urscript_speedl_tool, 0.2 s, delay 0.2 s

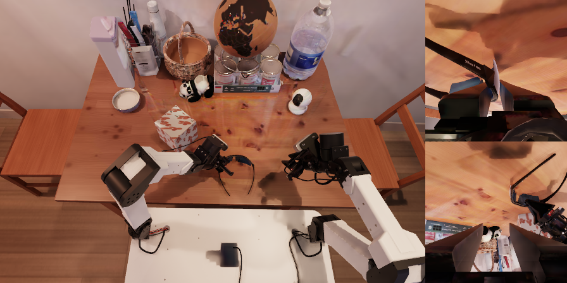R 248 780 353, -48 76 44, -75 -10 -65, 35. L 40 911 409, 51 77 38, -69 11 71, 8. Camera 942, -1 88 48, 100 1 0

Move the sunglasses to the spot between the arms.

speedl(in_tool([0.000, 0.000, 0.000, 0.00, 0.00, 0.00]), a=5) # right
rq_move(152) # right
speedl(in_tool([0.003, 0.000, -0.005, 0.01, 0.01, -0.01]), a=5) # left
rq_move(168) # left
